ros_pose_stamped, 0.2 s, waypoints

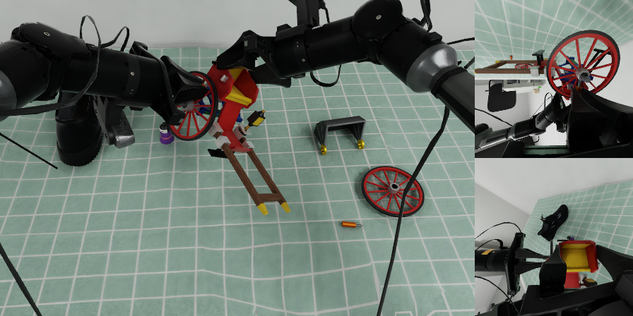R 499 42 207, 32 80 -51, 43 -60 -67, 72. L 442 107 213, 45 -70 -55, 88 46 13, 8. Camera 12 52 577, 63 -1 -77, -1 -100 1
right_pose: {position: {x: 0.4994, y: 0.0418, z: 0.2067}, orientation: {x: -0.859, y: -0.125, z: -0.249, w: 0.429}}
right_gripper: {position: 0.0721}
left_pose: {position: {x: 0.4420, y: 0.1074, z: 0.2131}, orientation: {x: 0.484, y: 0.736, z: -0.193, w: 0.432}}
left_gripper: {position: 0.0082}

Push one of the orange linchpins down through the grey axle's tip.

right_pose: {position: {x: 0.4995, y: 0.0419, z: 0.2070}, orientation: {x: -0.859, y: -0.125, z: -0.250, w: 0.429}}
right_gripper: {position: 0.0318}
left_pose: {position: {x: 0.4410, y: 0.1094, z: 0.2210}, orientation: {x: 0.487, y: 0.730, z: -0.189, w: 0.440}}
left_gripper: {position: 0.0000}
